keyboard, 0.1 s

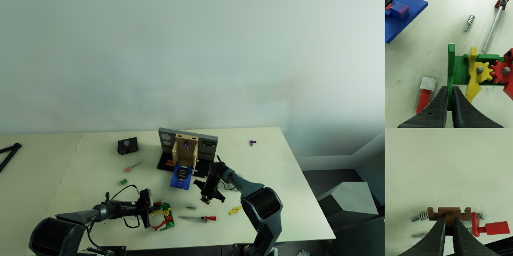R 74 868 286, -19 94 -28, 83 1 -55, 8. L -161 873 248, 68 70 23, 32 -1 -95, 6. Camera 936, 1 75 66, 100 -1 0

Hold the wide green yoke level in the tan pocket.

R> x8 L> x6
